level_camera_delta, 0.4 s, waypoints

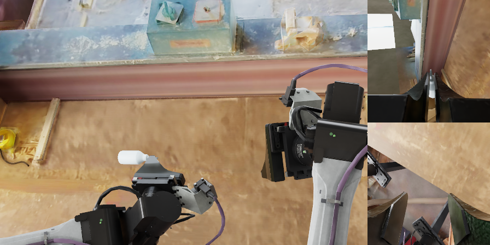R 31 824 389, -50 75 43, 87 43 26, 60. L -220 847 436, 20 29 94, 10 94 -32, 7. Camera 1089, -16 84 52, 98 18 0

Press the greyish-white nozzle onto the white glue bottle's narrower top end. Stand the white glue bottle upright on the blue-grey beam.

R546496474493519484501 L520462562497502459493
